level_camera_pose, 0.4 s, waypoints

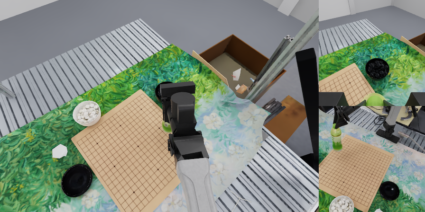R 46 545 301, -10 47 88, 99 -1 12, 28. Camera 805, 0 87 49, 100 0 0
R512636325490547588599499512028

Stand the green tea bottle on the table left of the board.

R497638318477549584596500527017
